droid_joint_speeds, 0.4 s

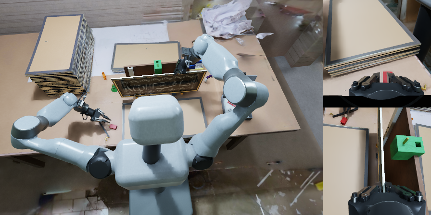R joints -81 -67 39 90 88 2 -62, 507 -162 316, 16 41 -90, 98 1 19, 10. L joints 112 27 -47 -89 -56 -33 67, 352 284 69, -22 -71 -67, -95 32 -2, 18. Camera -193 -37 1215, 47 -3 -88, -9 -100 -1

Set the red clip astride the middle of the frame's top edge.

[0.00, 0.00, 0.00, 0.00, 0.00, 0.00, 0.00, 1.00, 0.09, -0.03, -0.01, 0.07, 0.08, -0.04, -0.02, 0.81]
